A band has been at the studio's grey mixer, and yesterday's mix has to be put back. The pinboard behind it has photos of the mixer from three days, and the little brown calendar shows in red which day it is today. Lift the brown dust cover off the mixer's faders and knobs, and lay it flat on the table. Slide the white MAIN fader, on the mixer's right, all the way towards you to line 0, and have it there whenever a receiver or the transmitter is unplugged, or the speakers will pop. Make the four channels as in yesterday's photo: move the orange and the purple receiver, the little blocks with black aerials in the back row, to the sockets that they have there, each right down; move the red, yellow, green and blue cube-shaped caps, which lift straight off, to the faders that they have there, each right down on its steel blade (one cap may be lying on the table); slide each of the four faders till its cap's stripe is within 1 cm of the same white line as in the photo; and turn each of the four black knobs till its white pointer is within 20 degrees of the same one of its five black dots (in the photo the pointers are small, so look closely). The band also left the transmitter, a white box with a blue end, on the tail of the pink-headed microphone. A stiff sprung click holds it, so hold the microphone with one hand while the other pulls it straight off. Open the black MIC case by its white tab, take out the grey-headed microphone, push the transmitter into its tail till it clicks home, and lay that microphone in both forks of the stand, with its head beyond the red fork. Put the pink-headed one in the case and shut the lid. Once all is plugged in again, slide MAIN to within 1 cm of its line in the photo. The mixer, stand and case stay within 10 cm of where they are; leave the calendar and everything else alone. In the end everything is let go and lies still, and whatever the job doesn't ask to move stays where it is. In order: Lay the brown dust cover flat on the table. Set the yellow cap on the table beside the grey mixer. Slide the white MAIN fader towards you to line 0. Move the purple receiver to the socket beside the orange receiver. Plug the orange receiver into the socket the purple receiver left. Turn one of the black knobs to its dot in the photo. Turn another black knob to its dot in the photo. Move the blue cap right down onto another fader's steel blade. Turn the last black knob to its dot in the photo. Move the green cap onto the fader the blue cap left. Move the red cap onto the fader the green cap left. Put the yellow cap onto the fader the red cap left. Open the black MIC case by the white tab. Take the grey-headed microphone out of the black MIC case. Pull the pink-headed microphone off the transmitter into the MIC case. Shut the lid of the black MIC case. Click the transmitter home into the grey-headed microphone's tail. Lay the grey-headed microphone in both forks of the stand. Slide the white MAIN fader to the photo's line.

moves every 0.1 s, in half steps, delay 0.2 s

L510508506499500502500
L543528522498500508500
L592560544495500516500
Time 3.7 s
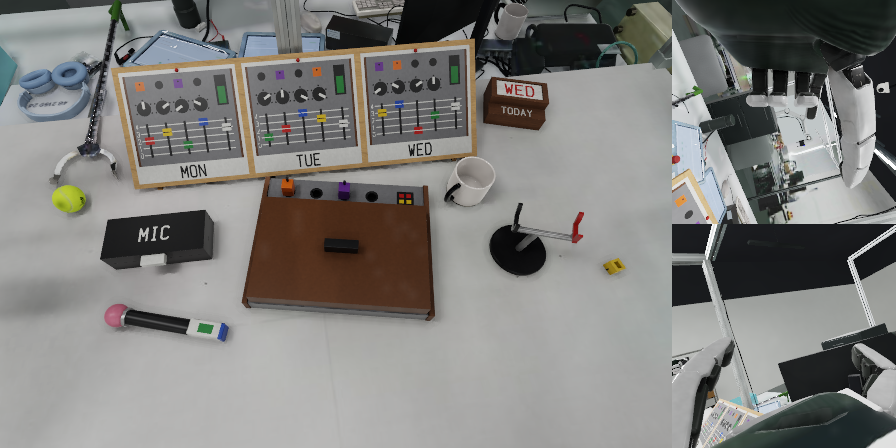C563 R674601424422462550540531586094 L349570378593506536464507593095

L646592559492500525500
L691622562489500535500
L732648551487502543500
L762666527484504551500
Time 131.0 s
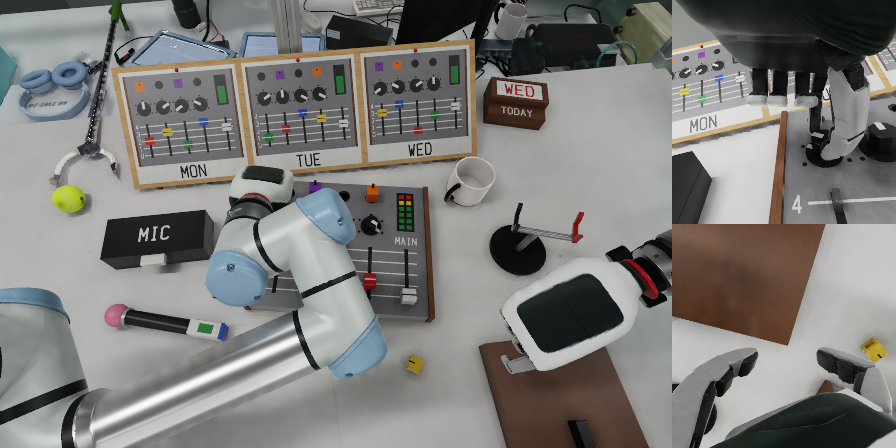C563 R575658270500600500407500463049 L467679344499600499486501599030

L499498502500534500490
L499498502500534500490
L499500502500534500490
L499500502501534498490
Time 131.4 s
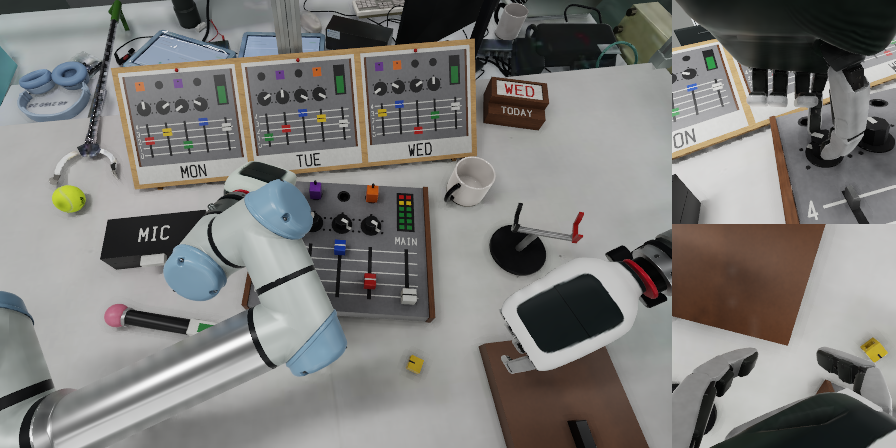C563 R575658270500600500407500463049 L466679344499600499508501600030

L499500502500534500490
L499500502500534500490
L497500501500534500490
L497500501500534500490
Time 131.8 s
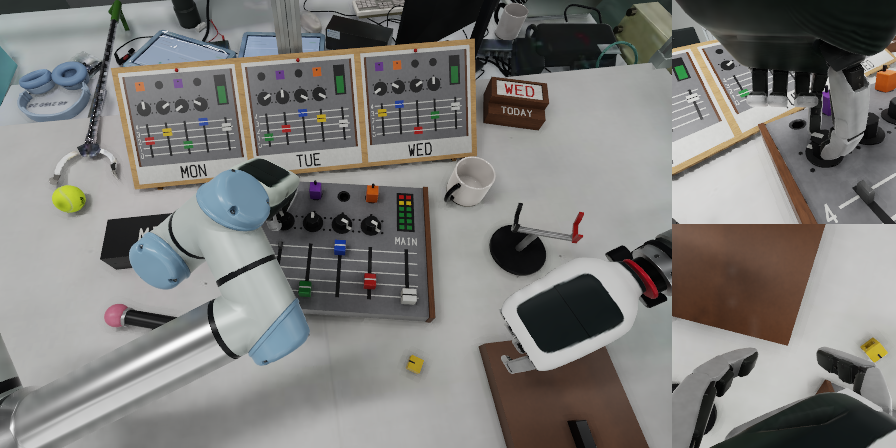C563 R575658270500600500407500463049 L466679344499600500529500596030

L497500501500534500490
L497500501500534500490
L497500501498534499490
L497500501500534500490
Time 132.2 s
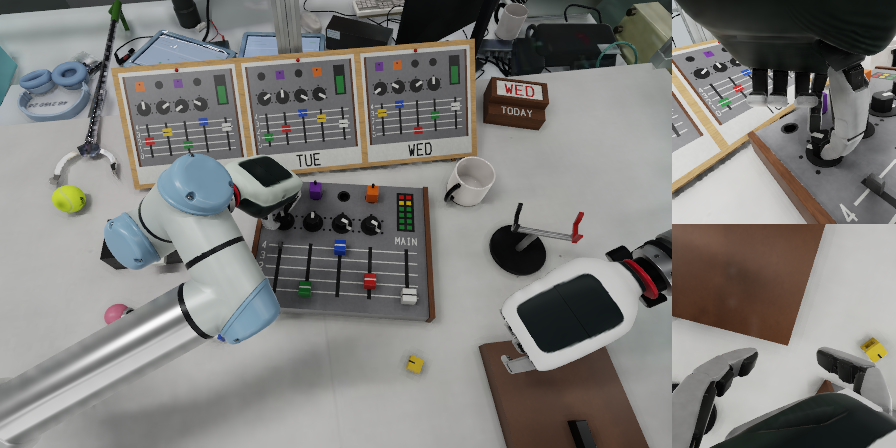C563 R575658270500600500407500463049 L466679345499600500548501588030

L497500501500534500490
L496500502500534500490
L496500502498534499490
L496500502500522500490
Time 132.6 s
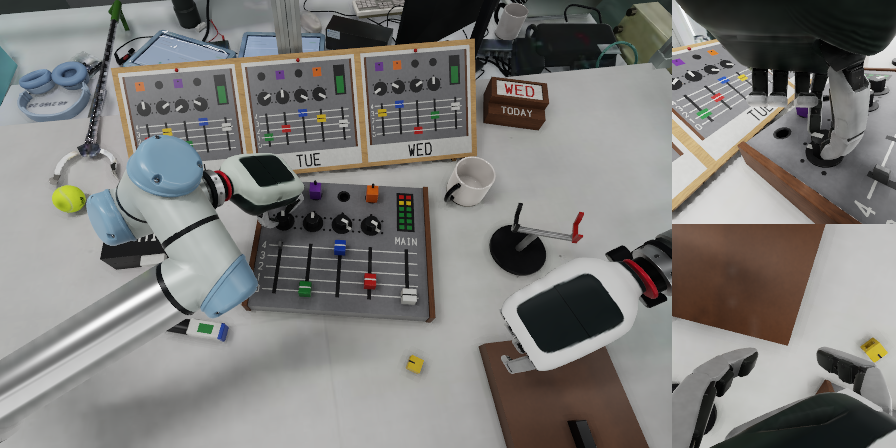C563 R575658270500600500407500463049 L466679345499600500566500575030

L497500501500510500490
L496500500
L496500500
L496500500
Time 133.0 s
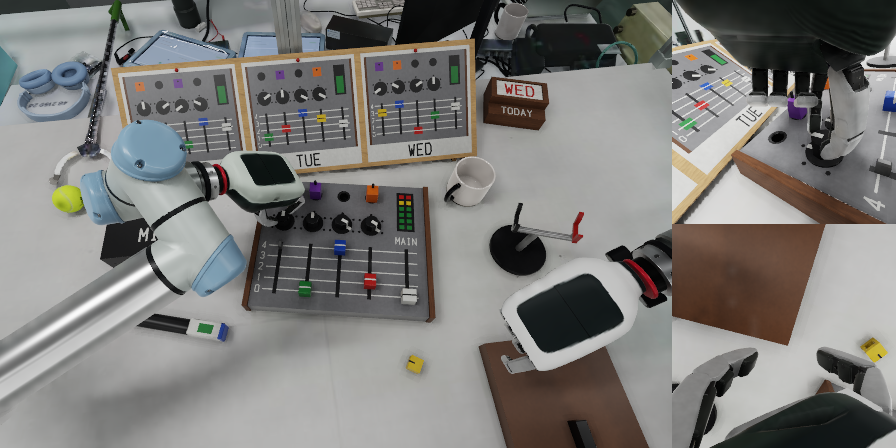C563 R575658270500600500407500463049 L466679345500600500575500567030

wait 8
L496500502500512500490
L496500502500524500490
L496500502500532500490
L496500502500532500490
L496500502500532500490
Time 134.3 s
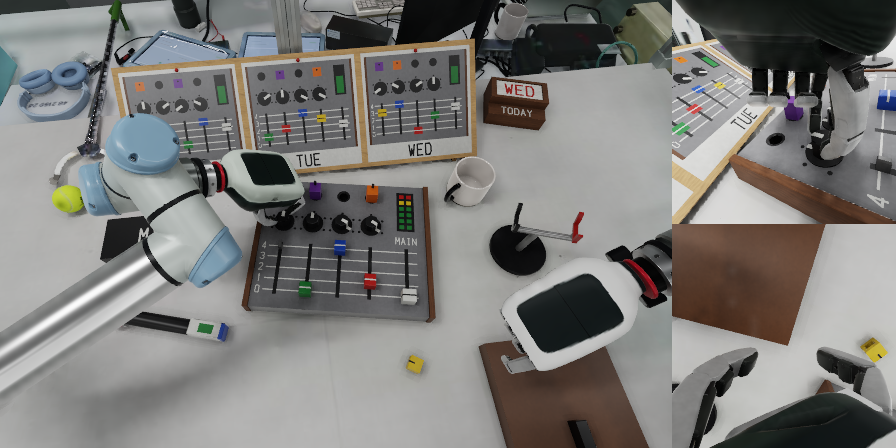C563 R575658270500600500407500463049 L466679345500600499580500559030

L496500502500534500490
L496500502502534501490
L496500502500534500490
L496500502500534500490
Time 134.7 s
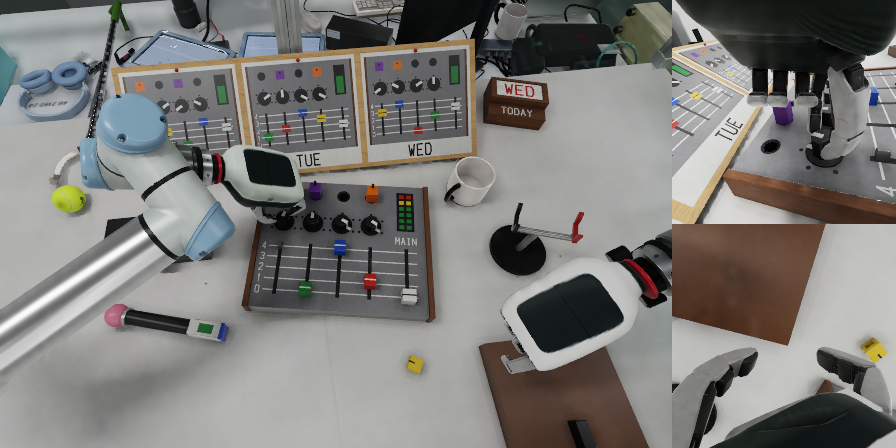C563 R575658270500600500407500463049 L466679345500600499591500542030

L495500504499534502490
L495500504502534501490
L495502504500532500490
L495502504500532500490
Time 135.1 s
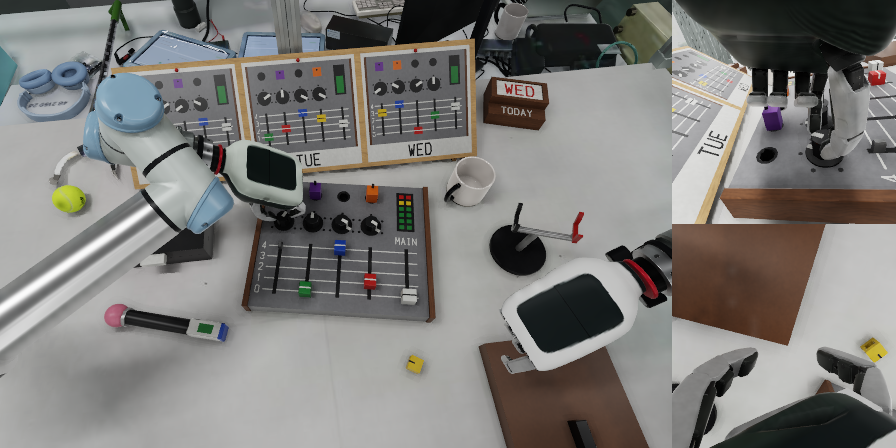C563 R575658270500600500407500463049 L467679345500600499598500521030

L495502504499532502490
L495502504502534501490
L495502504500534500490
L495502504500534500490
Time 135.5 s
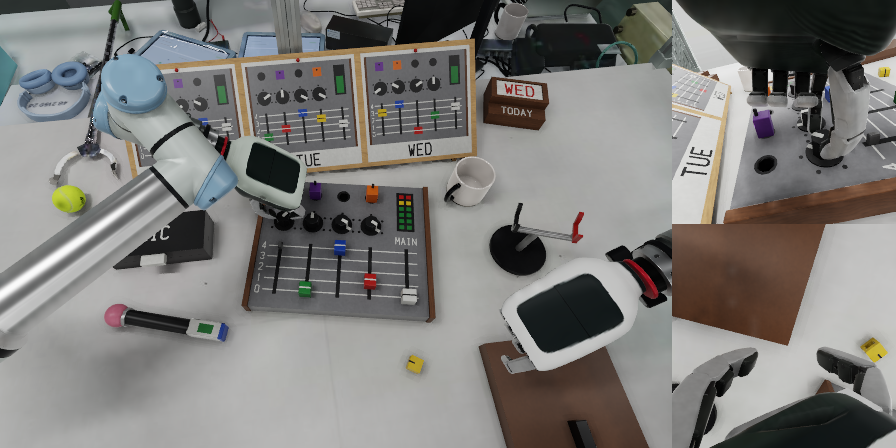C563 R575658270500600500407500463049 L467679345500600499600500500030

L496502502500532500490
L496500502500526500490
L496500502500520500490
L496500502499514502490
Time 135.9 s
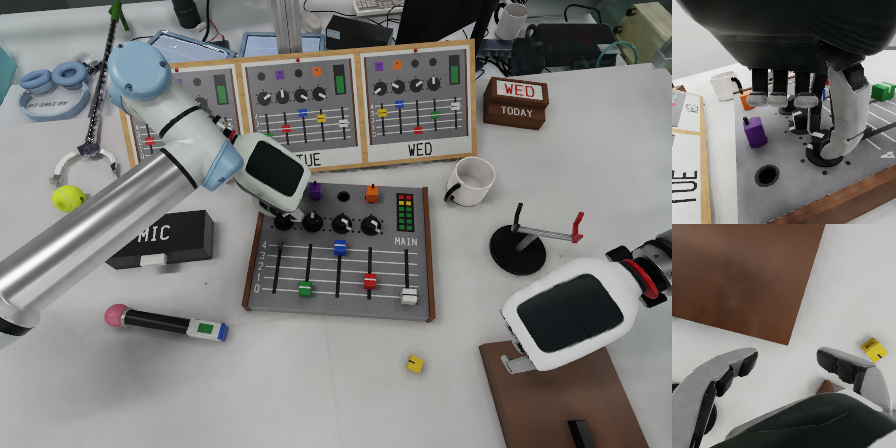C563 R575658270500600500407500463049 L467679345500600500598500479030

L496500502500512500490
L496500502500506500490
L496500502
L496500502502500501528
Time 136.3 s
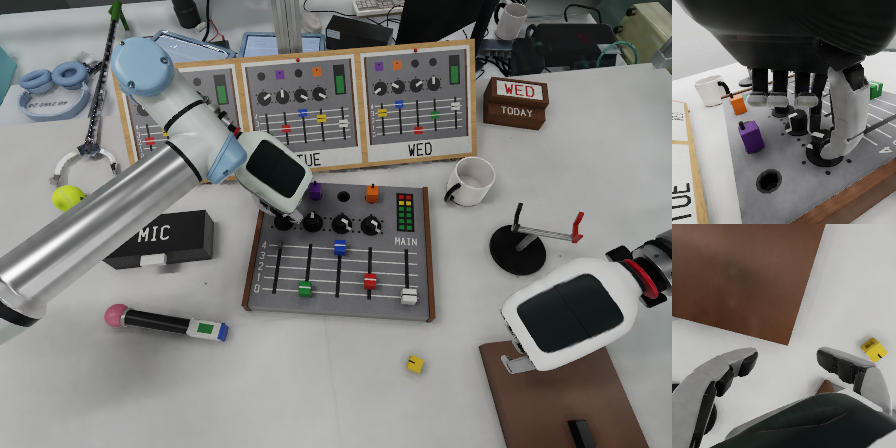C563 R575658270500600500407500463049 L467679345500600499595500470030

L496500502502500501528
L496500502500500500517
L499500502500500500506
hold
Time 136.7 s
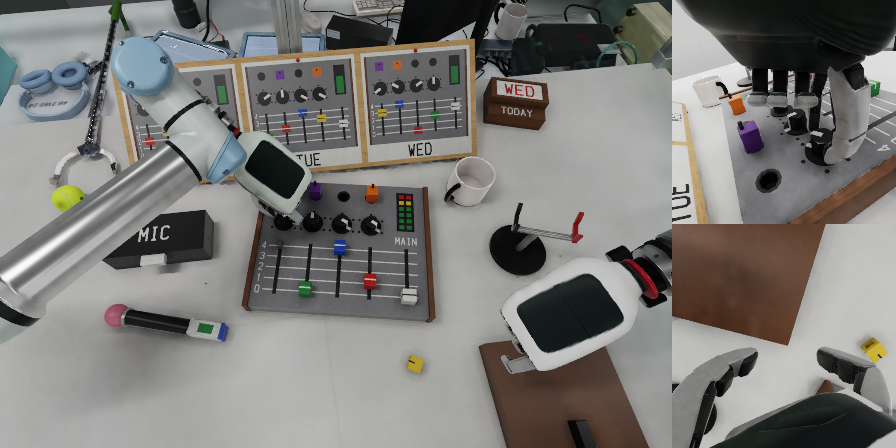C563 R575658270500600500407500463049 L467679345500600500595500469045

L496502502
hold
L502486501
L500474500
